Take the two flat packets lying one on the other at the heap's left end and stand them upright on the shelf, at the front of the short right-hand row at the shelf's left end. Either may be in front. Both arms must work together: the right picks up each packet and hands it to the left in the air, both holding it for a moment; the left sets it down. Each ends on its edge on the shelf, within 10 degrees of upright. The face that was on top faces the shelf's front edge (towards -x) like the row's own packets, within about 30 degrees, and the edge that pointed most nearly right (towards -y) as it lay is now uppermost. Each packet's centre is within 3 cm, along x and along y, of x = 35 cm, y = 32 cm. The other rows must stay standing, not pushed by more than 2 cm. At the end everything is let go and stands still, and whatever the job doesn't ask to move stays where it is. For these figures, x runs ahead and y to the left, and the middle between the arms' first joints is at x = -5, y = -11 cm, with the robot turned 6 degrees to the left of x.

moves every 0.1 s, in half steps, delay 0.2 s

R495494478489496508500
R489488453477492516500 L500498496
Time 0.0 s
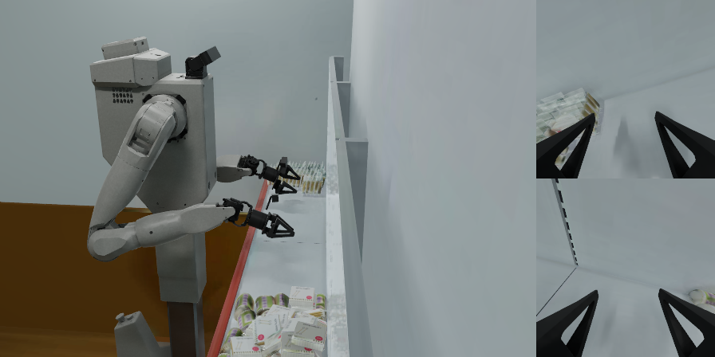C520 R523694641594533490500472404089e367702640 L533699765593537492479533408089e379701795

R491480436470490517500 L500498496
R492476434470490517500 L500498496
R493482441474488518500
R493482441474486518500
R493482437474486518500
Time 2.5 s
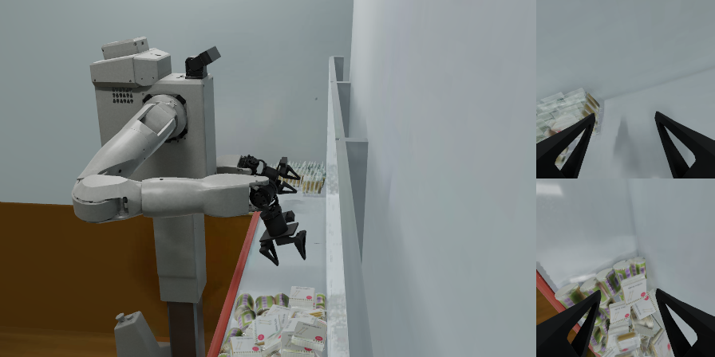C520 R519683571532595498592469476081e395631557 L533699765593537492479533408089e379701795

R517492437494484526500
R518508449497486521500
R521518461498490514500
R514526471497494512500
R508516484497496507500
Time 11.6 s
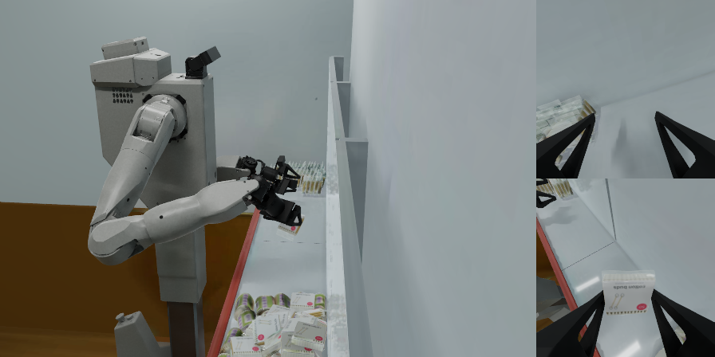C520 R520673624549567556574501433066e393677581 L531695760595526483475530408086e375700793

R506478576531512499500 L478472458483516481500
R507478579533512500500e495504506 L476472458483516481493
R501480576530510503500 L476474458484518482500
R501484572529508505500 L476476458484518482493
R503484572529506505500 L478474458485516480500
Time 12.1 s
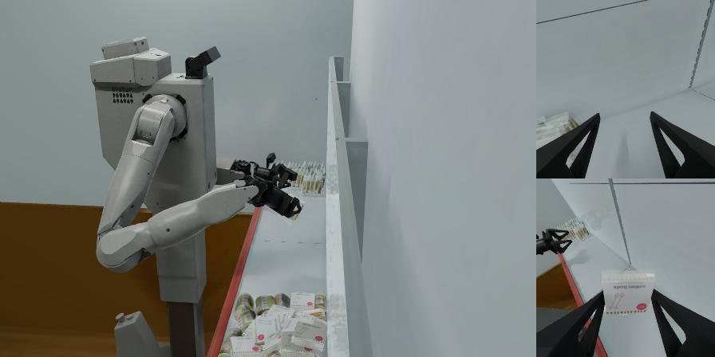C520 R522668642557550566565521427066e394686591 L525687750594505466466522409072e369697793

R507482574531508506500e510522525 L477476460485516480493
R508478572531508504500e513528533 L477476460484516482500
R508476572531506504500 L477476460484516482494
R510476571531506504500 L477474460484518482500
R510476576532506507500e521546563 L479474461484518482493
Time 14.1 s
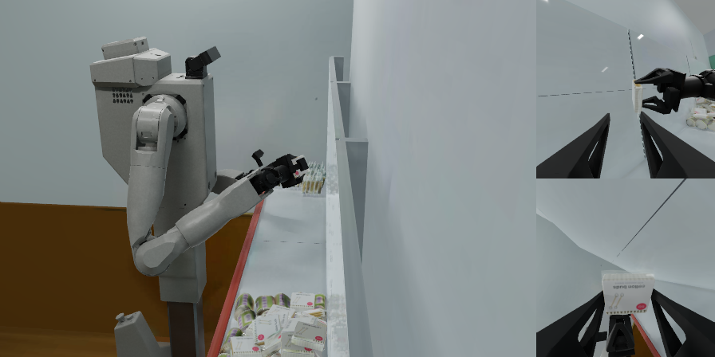C520 R530655701560501580540586469066e409706622 L517663720565449443441513420045e381704788

R506494516506500501500
R509494509506502501500
R505494513505500503500
R503494517507500503500
R505492513507500503500
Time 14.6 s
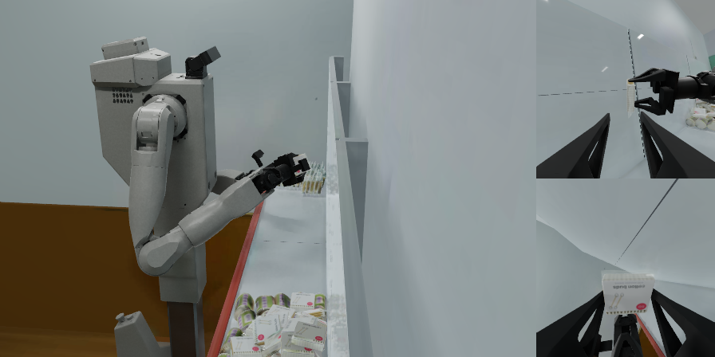C520 R532654705560497580537590475066e411706622 L517663719565449443441513420045e381704788

R505494509e509500500
R503496504e507498494
R502496501
hold
hold
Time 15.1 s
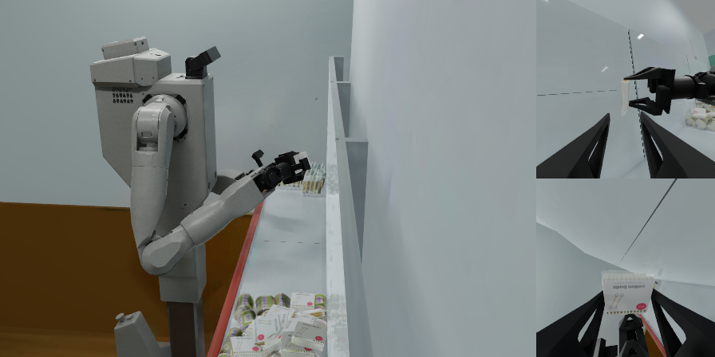C520 R532653708560495580536591478066e412707624 L517663719565450443441513420045e381704788

L512488488501500498500
L527476475504500497500
L535468472
L538460476
L534466476500498496495
L532472475501498498495
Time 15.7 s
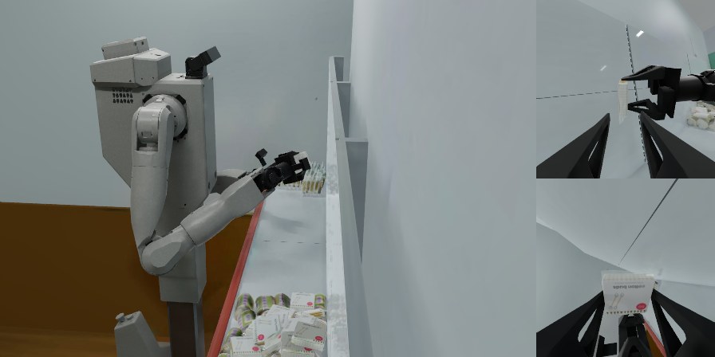C520 R532653708560495580536591478066e412707624 L522660715565451442441515421045e387706785

L524478483498498499492
L517482488499500497494
L510490494501500498494
L505494498
L502496501500500500492
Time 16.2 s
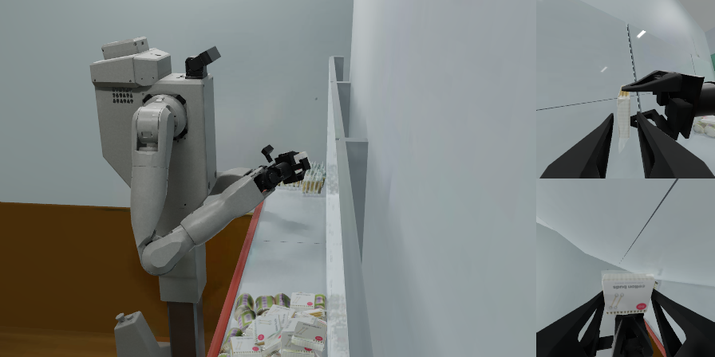C520 R532653708560495580536591478066e412707624 L527656710565450443441515420033e393709781

L500496500498500499492
L500496500498500499492
L500496500501500498492
L500496500501500498492
L500496500498500499492
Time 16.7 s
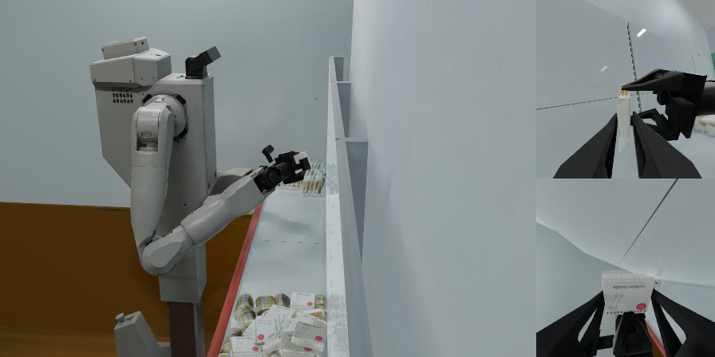C520 R532653708560495580536591478066e412707624 L527656710565451443441515420018e394709780

L500498500500500500493
L500498500500500500495
L500498500500500500495
L500500500500500500506
hold
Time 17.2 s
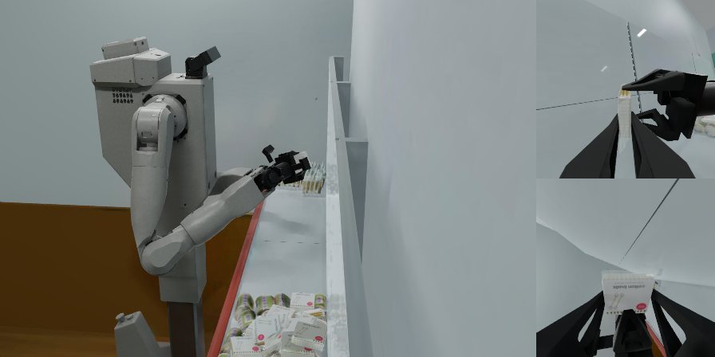C520 R532653708560495580536591479066e412707624 L528656710565451443441515420017e394709780

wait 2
R499500497500500500517
R499500497500500500517
R483504474496500498512 L509504524504500502500
R469504448494500495500 L517508548505500503500
R468510447493500497500 L518508551507500503500
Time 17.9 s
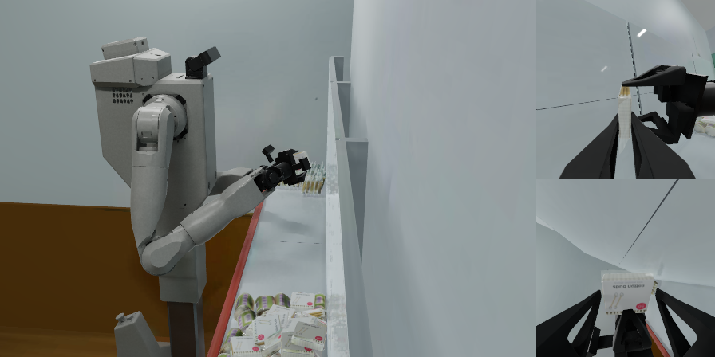C520 R532653706561495579536591478082e411706622 L528656711565451442441515421017e394709782

R472520451483500494500 L509510542516500508500
R477518447475500488500e472460420 L500512538523502513500
R481516438469500485500e476448407 L495510542526500515500
R484520431467500486500 L498516546528500516500
R485520433468500489500 L496516540528502516500
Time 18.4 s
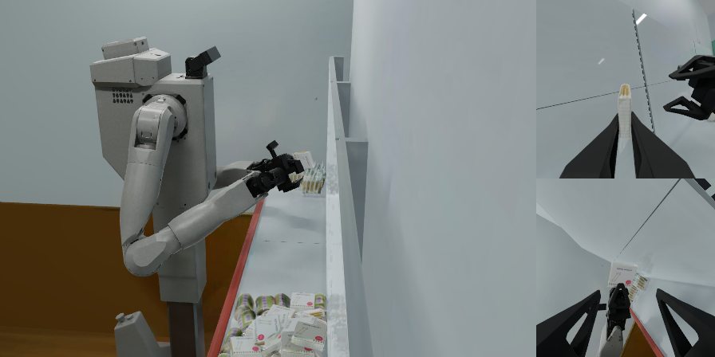C520 R526656691561502579543583465082e403699608 L532658723569465437440521423017e396707793

R483524439468498489500 L498514541527504513500
R482522440468496489500e475428413 L497512543527504513500
R484522437468496489500e476418411 L498514541528502516500
R486520431466496488500e475412413 L496512540528502516500
R487522430465496490500 L496512540527504513500
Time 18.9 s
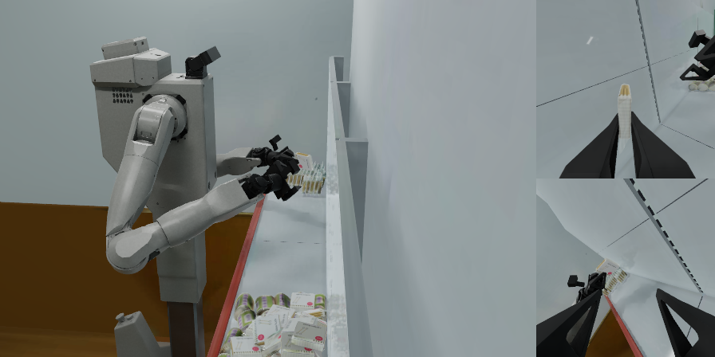C520 R523659676561516578552566446082e397684588 L532661734571491430436531430017e398702809

R485526433467494491500 L497512543527506513500
R487526434469494492500 L497514543528506516500
R490528433469494494500 L498514541528506516500
R490526433469494494500 L498512541527506513500
R490524433468492493500e480422457 L500512542527506513500
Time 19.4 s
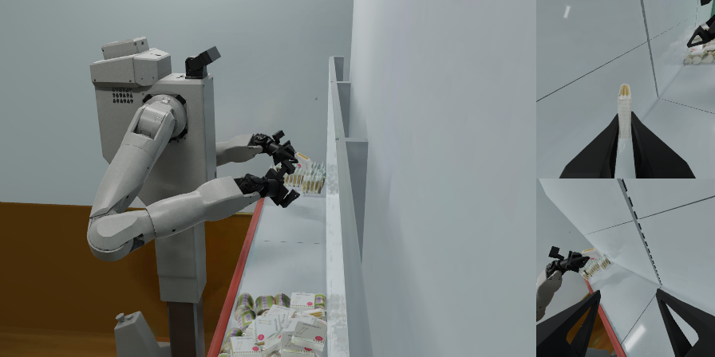C520 R520662658560531574561543433082e391665573 L532665744568517429428537441017e403694825

R489526435469492496500e482426463 L500512542527506513500
R489528435468492498500 L500512542526506515500
R489528435469490496500 L501512545528506516500
R490528433470490499500 L501510545529508514500
R492528432471490500500 L503510546527508513500
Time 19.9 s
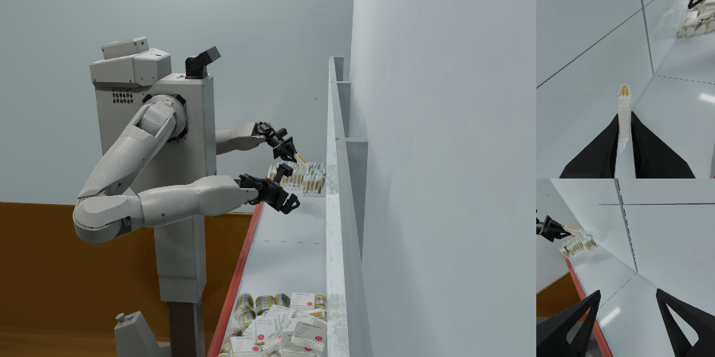C520 R519666641557546567568518429082e388650565 L531668754560541432420539454017e409682841

R494526433470488499500 L504512546526508515500
R495526431469488501500 L503514546526508515500
R495524431471488501500 L504510548526508515500
R497522432471488500500e498494499 L504510548528508516500
R497522432471488501500e500500500 L504512548528508516500
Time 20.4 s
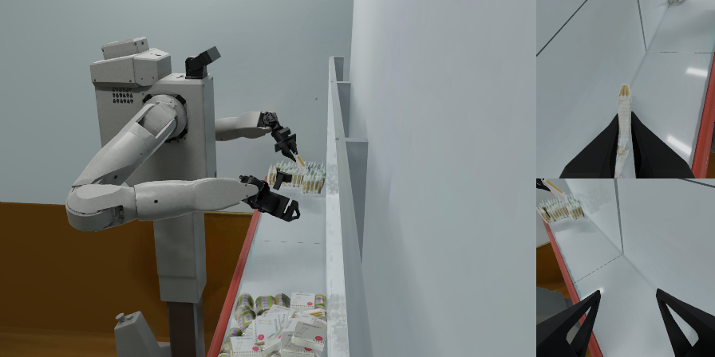C520 R518670626553561559575500434082e386642562 L531671764549561438413538468017e417669853

R500516429473488501500 L505510549526508515500
R504514427472488502500 L505510549526510515500
R501518428471486504500 L505510549525510517500
R500520431471484506500e516492494 L506508547526510515500
R502520430471484506500e517500497 L504510548526510515500
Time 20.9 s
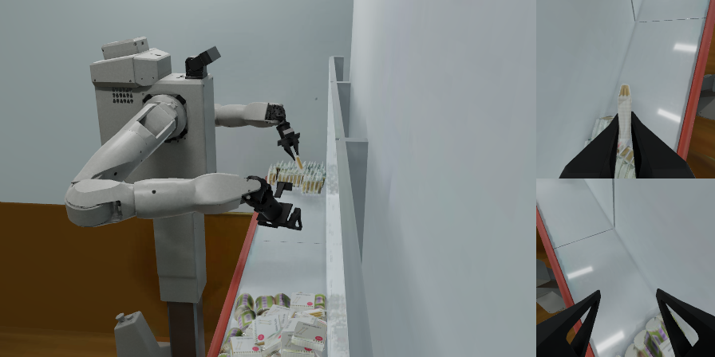C520 R518675606545577546583484446082e387637560 L532674777533581451406529485017e426648865

R508512426471486504500 L504510548525510517500
R512506424474486503500 L505508549524510516500
R509508429474484508500 L507504550524512516500
R505516429473484509500 L506500538519510511500e541364515
R503512457482490505500e517496497 L506494529514506507500e538358509
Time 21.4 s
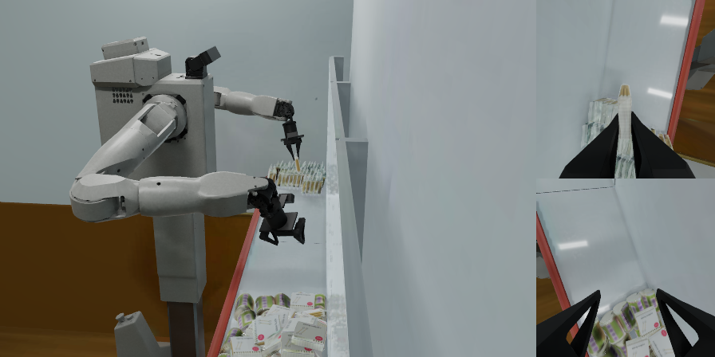C520 R519679588535588532590478463082e392633558 L531678787516593467401516497017e435627870

R501504485495498502500e505514503 L502504523514506509500e539356503
R504502473489494504500 L494514535517508515500e546348496
R505500471489494504500 L508500535517508510500e544374492
R508506455483490507500 L503510546523510517500e552378483
R506512441480486510500 L497536543522512519500e555404477
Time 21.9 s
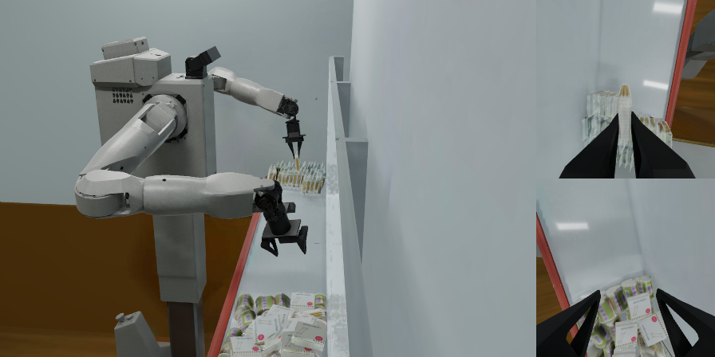C520 R519681578529593522593478472082e396629557 L532677792510596474401511503017e443606871

R508514426472484511500e536460489 L496554540521510517500e559426475
R506508454483490507500 L494548526514506513500e543456480
R507506457484490510500 L494554513507504508500
R510506443481488513500 L495560502
R509502453484492510500 L496542500
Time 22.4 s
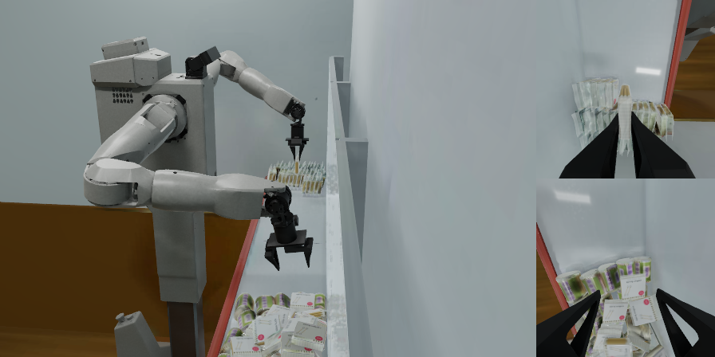C520 R520684567520597511597482485082e402621555 L533685799499599486400501510017e452590867

R507516470488494506500 L490522502
R506534478491494505500 L497504501
R503542475492494507500 L503498499
R505524480493496506500
R508516493
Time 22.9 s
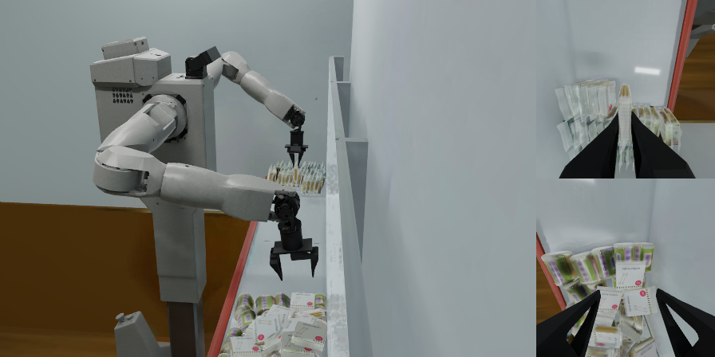C520 R522690557512599501599488493082e409613554 L532691799498599486400500510017e455591866

R505518498
R502520501e520470501
R498524499e520470501
R507510499e520470501
R521492499
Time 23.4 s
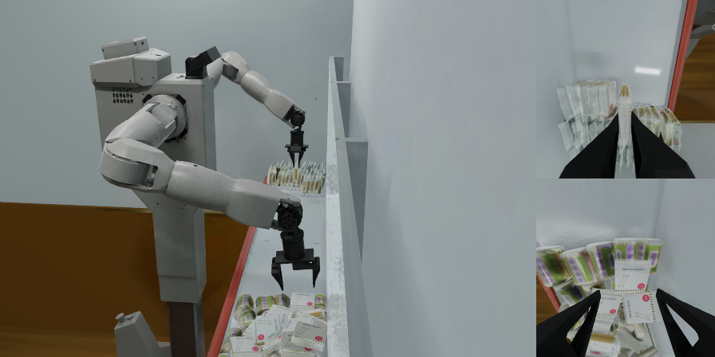C520 R521698556509600500599491493082e413608553 L532691799498599486401500510017e455591866

R518496500
R502510501
R496512500
R496508500
R498504499
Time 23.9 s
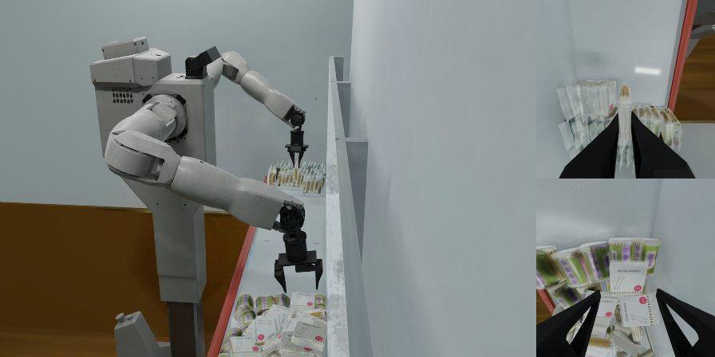C520 R524696556512599499599488494082e416604554 L532691799498599486401500510017e455591866

hold
hold
R502510501502504501500 L505524498
R505516503502510501500 L510548494
R502512501499508502500 L501544498
R503510499499506502500 L490548502
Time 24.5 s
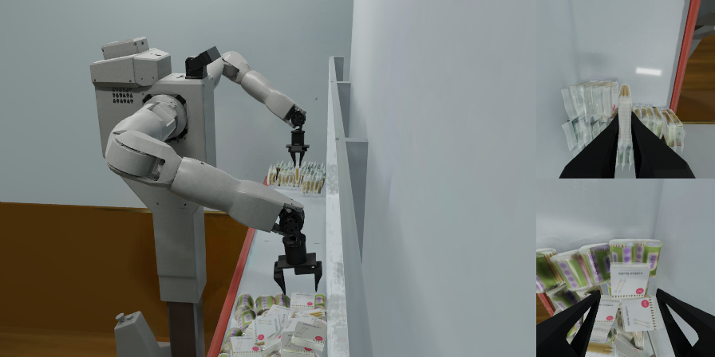C520 R524699556512599500599488491082e418603554 L535692798501599485401503510017e457590865

R505512498500508500500e522474504 L499542497
R505514498500508500500e526468506 L505538498e535486481
R503510499 L497536501e534480481
R512502499 L499528502
R507508499 L504518500
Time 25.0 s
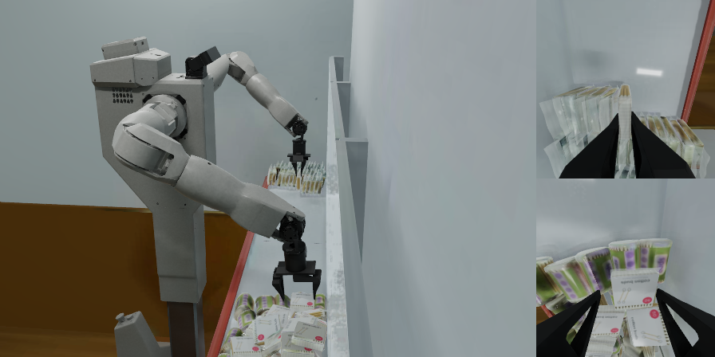C520 R524702556511599500598489485082e422599554 L534703798498599485400499510017e464589862

R500512500 L498516499
R498512499e520478505 L497516501e518482486
R500512500e522474506 L499518502e521476483
R504506500 L501514503
R511502501 L504510500
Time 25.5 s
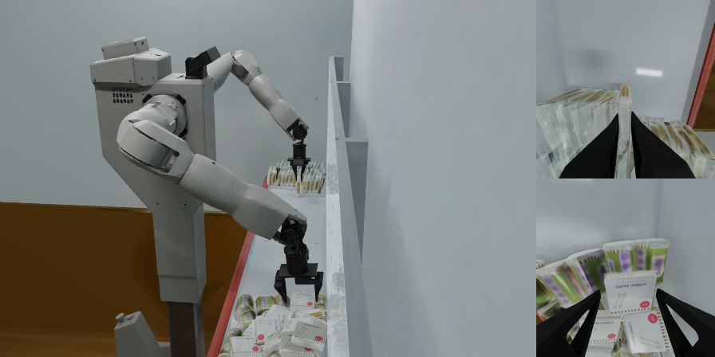C520 R524706556510599500598490484082e425597555 L534707798497599485400499510017e468587860

R503506499 L500508500
R496506500 L495508502e508492493
L496504500e507490494
Re505490503
Re505490503
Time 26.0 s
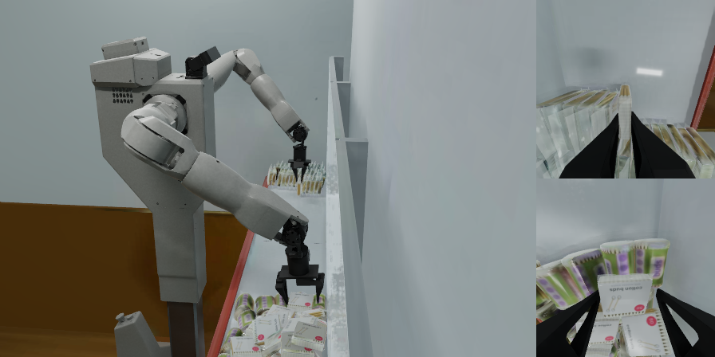C520 R526706556511599499598489485082e427595556 L535708797499599485401500510017e470585858

L496502503
hold
hold
hold
R497500501500500500495
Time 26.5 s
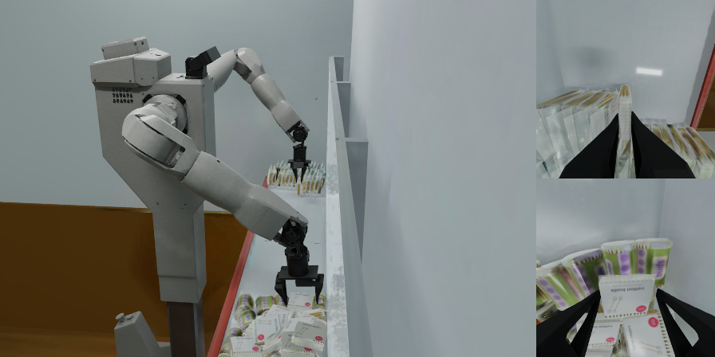C520 R526706556511599500598489485082e428594556 L535708797498599485401500510017e471584857

R493500501500500500495
R496500500500500500495
Le507490494
Le507490494
hold
L504498497
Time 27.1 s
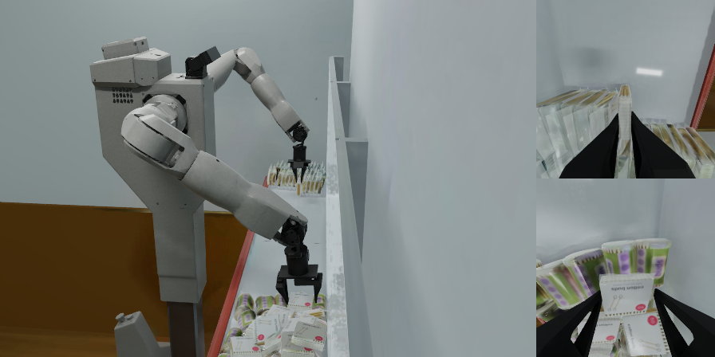C520 R526706556511599500598489485076e427594556 L535708798499599485400500510017e471584857

hold
R498500499500500500495 L501500498500500500514
R498500499500500500495 L500500500500500500506
R498502499500500500492
R500502500500500500492
